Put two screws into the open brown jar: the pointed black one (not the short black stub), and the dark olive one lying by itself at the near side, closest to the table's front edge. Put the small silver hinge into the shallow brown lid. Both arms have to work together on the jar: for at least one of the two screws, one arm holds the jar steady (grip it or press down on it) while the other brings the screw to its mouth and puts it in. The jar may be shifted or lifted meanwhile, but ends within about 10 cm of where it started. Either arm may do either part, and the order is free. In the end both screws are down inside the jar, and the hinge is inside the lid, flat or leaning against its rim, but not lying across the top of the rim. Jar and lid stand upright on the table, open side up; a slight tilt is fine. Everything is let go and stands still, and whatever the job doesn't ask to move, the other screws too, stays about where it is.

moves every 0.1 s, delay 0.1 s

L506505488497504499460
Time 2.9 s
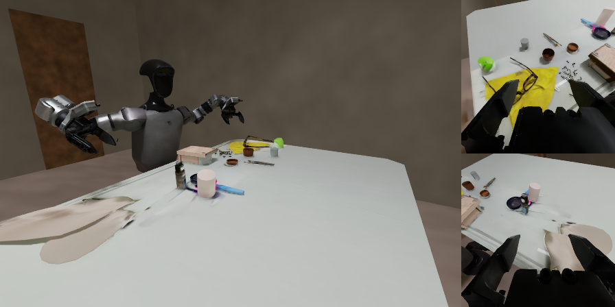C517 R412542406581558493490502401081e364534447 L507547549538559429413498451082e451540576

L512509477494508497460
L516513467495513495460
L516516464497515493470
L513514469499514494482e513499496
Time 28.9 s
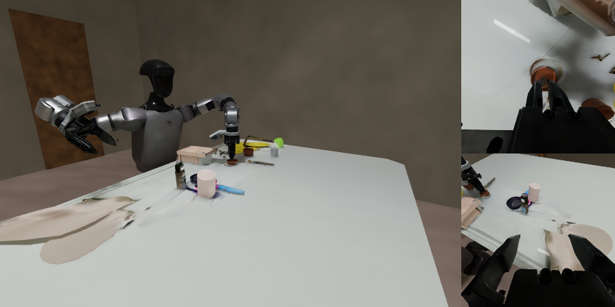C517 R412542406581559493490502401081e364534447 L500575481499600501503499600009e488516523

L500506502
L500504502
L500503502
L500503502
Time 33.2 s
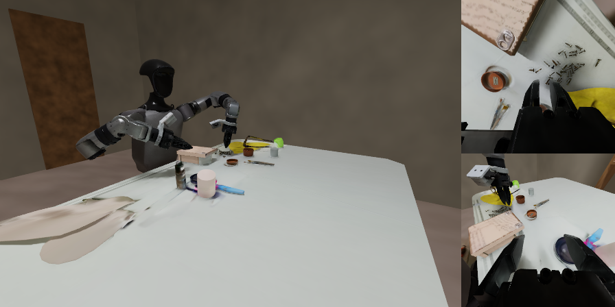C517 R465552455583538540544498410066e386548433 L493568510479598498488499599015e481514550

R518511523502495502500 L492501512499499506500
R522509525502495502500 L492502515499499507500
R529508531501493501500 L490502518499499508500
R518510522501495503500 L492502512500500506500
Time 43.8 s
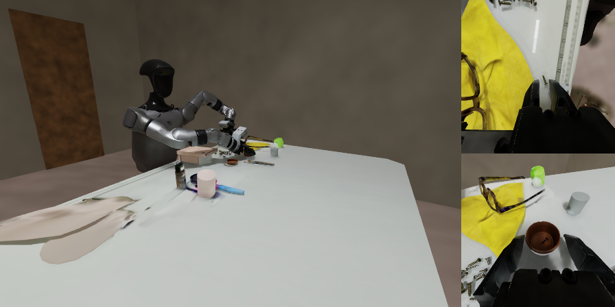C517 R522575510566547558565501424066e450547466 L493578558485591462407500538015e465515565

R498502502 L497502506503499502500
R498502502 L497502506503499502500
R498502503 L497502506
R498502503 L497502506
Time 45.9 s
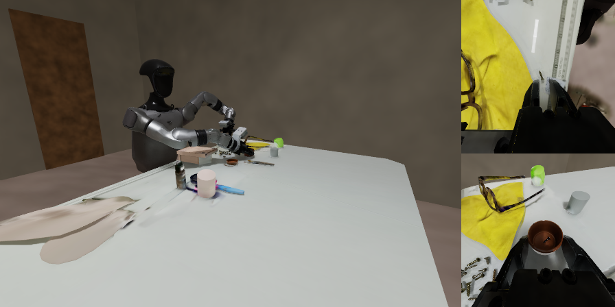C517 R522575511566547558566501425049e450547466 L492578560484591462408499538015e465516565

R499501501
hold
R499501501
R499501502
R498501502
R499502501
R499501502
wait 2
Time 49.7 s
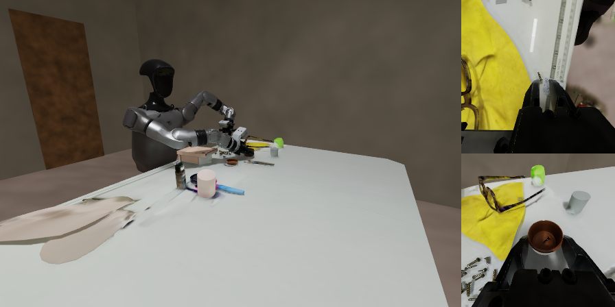C517 R522575511566547558566501425049e450547466 L492578560483591463407497537014e465516565

L501502497
L500502497
L500502497
L500502497
L500502497
L500502497
L500502497
L500502497
L500502497
L500502497
L500502497
L500502497
L500502497499500501485
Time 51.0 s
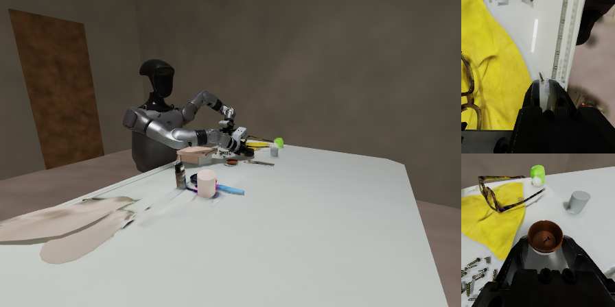C517 R522575511566547558566501425049e450547466 L492578560483591463407498537014e465516565

L500502497499500500485
L498502498499500502495
L498502498499500501495
L498502498499500501495
L499496498
L500489496498500502495
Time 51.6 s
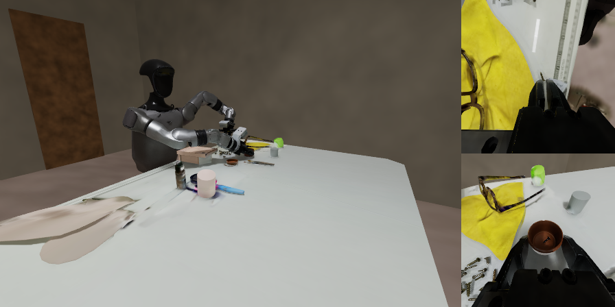C517 R522575511566547558566501425049e450547466 L492578560484591463407499537005e465515565

L508475487494499501495
L520462475488498498495
L526463468486497496495
L527470465486496496495
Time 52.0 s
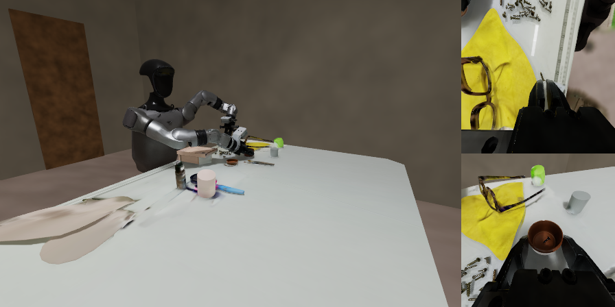C517 R522575511566547558566501425049e450547466 L496569554482588456406499535005e464515565

L525477468489497496495
L524482465489497495495
L525484463489497493495
L523486464490497493495
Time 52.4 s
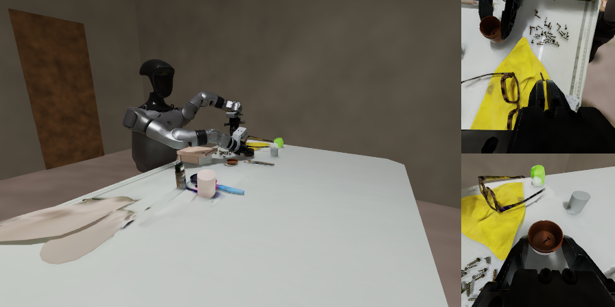C517 R522575511566547558566501425049e450547466 L503564544487583445405505530005e466516564

L523488464493497494495
L523489461494497495495
L522490462495497496495
L521492462497496498495
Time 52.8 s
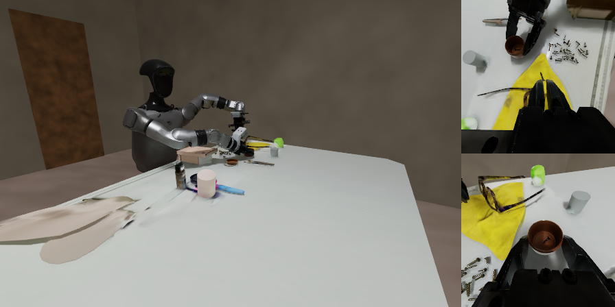C517 R522575511566547558566501425049e450547466 L510563532492580440404510525005e469519564

L520493462499496500495
L518493464500497501495
L514492476
L511493481502498500495
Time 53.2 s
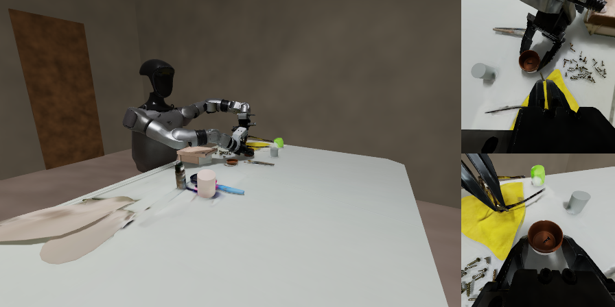C517 R522575511566547558566501425049e450547466 L516564521492580440402506521005e474524562

L510495483502498501495
L509495481501498502495
L508495486501498501495
L507494487
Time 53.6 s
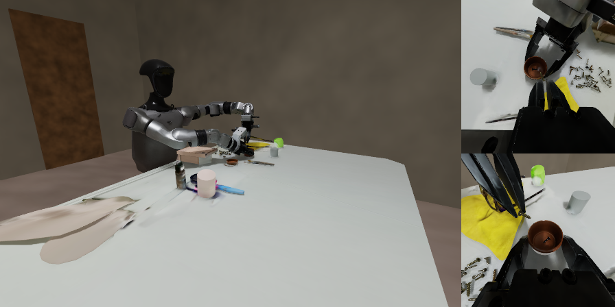C517 R522575511566547558566501425049e450547466 L518565516490582443402500518005e479528559

L506494488500500499495
L505493489
L505493490499500499495
L504493491499500499495
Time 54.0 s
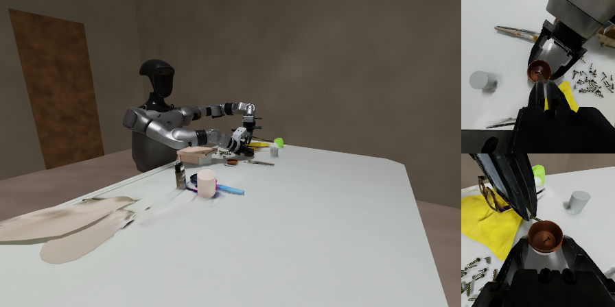C517 R522575511566547558566501425049e450547466 L519566514489583445401498516005e481529556

L504493490499501499495
L504493490
L503492492
L502491494498501498495
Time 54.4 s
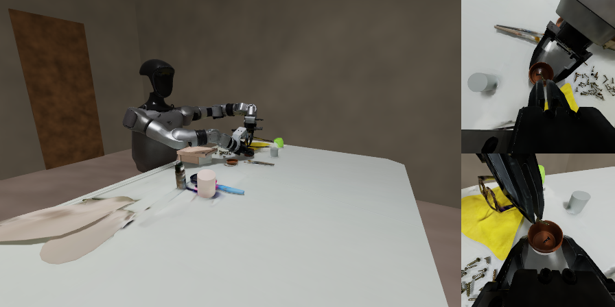C517 R522575511566547558566501425049e450547466 L520567513488583446401496516005e482530554

L502490494498501498495
L502490494497502497495
L502491494497502497495
L501490494497502497495
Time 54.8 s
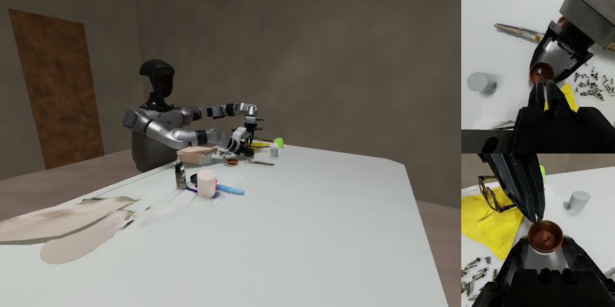C517 R522575511566547558566501425049e450547466 L520567513488583446401495515005e483530554

L501491494497502497495
L501491494497502497495
L501490494497502497495
L501491494497502497495
L501491494497502497495
L501491494497502497495
L501491494497502497495
L500492492497502497495
L500495490498502497495
L499499490498502497495
L499502491498502498495
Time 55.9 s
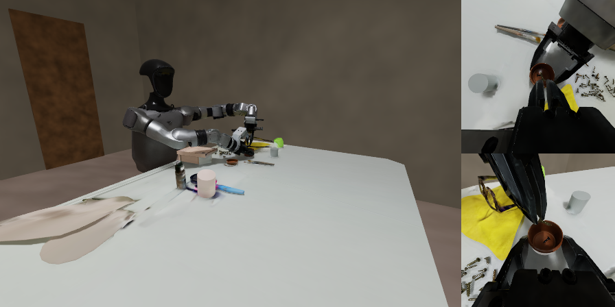C517 R522575511566547558566501425049e450547466 L520567512489584446401497515005e483530554

L499503493497502499495
L499499493497501499495
L499498494497501499495
L500499495498501498495
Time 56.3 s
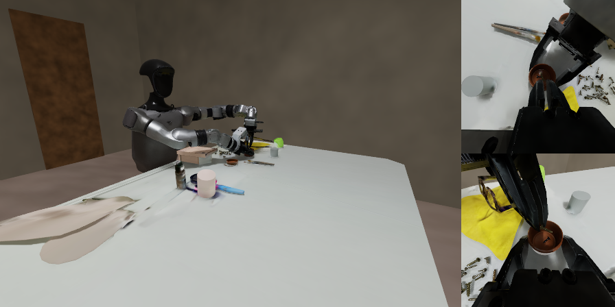C517 R522575511566547558566501425049e450547466 L520569511488583446401496516005e483531554

L500500496498501498495
L500500495497502498495
L500499495497502499495
L501497495497502499495
